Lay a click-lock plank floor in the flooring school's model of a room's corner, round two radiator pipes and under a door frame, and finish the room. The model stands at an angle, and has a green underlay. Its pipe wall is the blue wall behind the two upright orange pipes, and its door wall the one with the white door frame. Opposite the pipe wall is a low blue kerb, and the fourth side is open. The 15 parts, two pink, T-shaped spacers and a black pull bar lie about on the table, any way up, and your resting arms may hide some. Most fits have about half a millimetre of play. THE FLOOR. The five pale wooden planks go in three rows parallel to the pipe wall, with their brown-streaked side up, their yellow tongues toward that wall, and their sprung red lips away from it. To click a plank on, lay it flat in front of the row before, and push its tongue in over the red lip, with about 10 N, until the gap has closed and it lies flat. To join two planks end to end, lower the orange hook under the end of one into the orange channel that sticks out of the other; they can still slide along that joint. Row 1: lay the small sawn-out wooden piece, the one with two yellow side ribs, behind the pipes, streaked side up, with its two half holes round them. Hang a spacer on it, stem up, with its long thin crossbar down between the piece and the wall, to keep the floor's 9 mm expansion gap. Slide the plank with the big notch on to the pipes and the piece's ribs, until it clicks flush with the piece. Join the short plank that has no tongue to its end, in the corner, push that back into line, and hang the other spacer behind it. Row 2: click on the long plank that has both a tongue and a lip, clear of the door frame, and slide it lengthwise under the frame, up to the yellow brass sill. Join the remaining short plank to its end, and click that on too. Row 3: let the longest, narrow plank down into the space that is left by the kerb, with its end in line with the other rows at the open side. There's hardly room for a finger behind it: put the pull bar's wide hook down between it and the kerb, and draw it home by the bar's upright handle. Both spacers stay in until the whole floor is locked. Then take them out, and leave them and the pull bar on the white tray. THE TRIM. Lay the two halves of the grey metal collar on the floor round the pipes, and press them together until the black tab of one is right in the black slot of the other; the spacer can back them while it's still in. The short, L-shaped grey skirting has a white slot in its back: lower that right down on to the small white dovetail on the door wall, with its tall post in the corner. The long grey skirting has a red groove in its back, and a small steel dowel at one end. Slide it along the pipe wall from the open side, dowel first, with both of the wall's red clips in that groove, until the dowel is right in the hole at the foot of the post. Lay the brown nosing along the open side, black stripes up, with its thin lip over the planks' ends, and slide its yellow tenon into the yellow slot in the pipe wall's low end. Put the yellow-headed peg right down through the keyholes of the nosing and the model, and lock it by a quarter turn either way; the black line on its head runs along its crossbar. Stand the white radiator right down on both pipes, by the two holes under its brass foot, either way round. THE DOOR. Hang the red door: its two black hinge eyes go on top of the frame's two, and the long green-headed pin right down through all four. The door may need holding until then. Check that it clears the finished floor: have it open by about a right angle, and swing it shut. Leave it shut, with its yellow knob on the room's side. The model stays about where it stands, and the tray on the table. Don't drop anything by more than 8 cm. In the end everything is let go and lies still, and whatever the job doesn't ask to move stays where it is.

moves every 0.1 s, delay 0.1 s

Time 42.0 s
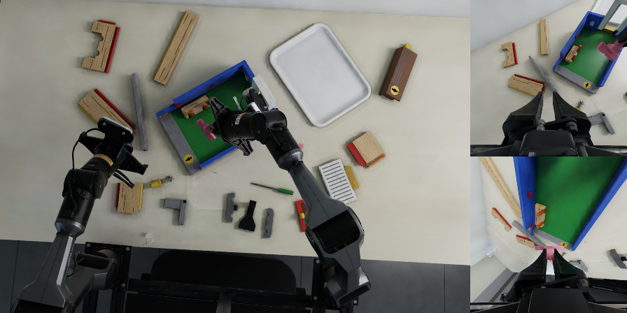C582 R486796310449584516561549438012 L432788300513584552591511459020

R487502530540453472490 L463515481484471494500
R485501531539454471490 L475517485488481497500
R483500531539454470490 L484518488491489498500
R482501530535458471490 L491515491494495500500
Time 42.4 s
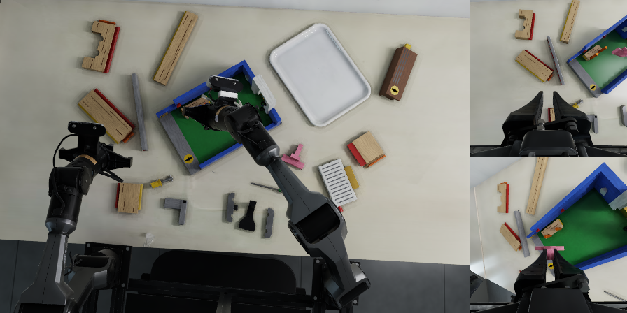C582 R481798320465588532594534508012 L421791296505590544599499489020

R481502528532462473490 L494513492495498501500
R483509525524473482490 L496511493495499501500
R485516522517482488490 L497510493496500501500
R490516518510491495490 L497510493496500501500
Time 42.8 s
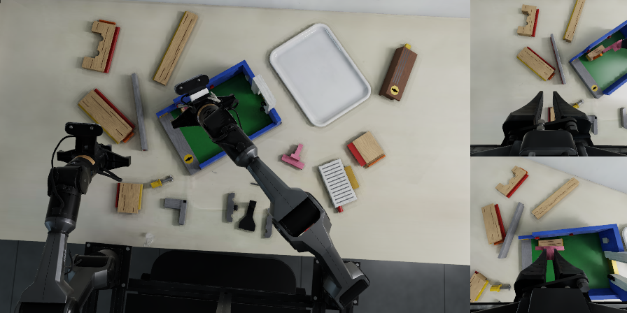C582 R475803327473586543588505546012 L421792295505590543600499491020

R494513515506496498490 L496510493496500501500
R496503511505498501490 L496510494496500501500
R497495509504498501490 L497509494496500501500
R497491507504498501490 L497509494496500501500
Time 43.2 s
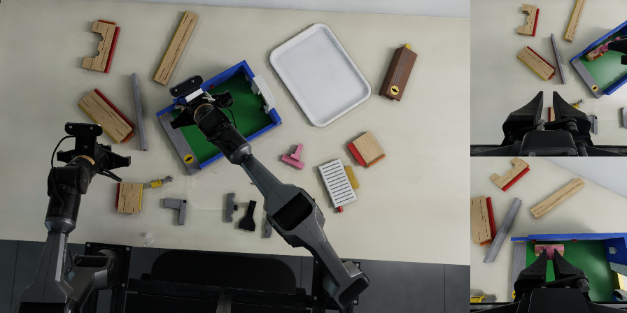C582 R474808329474586544587501549012 L421792295505590543600499491020

R498492506504499501490 L497509494496500501500
R500494505503499501490 L497509494496501501500
R500494505 L497509494496501501500
R500494505 L497509494496501501500
R500494504 L497509494496500501500
R500495504 L497509494496500501500
R500495505 L498508494496500501500
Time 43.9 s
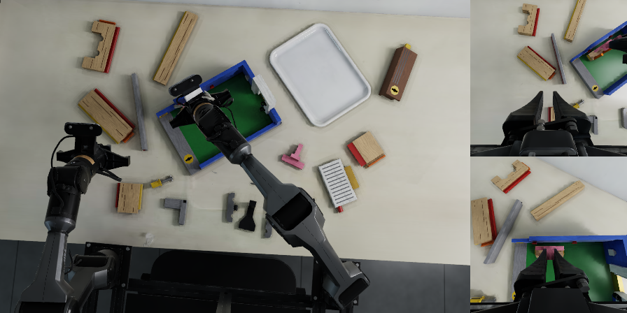C582 R474808329474585545587501549012 L421792295505590542600499492020

R500495504 L498508494496501501500
R500494504 L498508494497501501500
R500495504 L498508494497501501500
R500495504 L498507494497500501500
R500495504 L498506495497500501500
R500495504 L498506495497500501500
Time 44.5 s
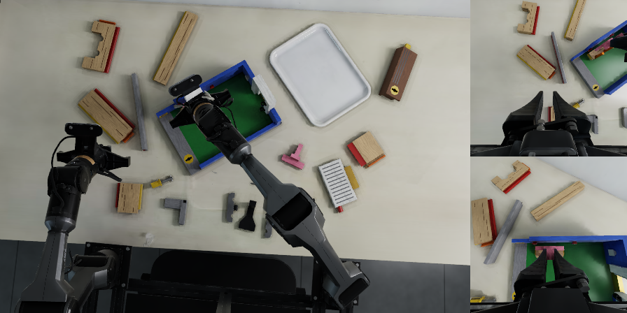C582 R474808329473585545587501549012 L420793295505591542600499492020

R500495504 L498506495497501501500
R500495504 L498506495
R501495503 L498506495497501501500
R501496502 L498506495497500501500
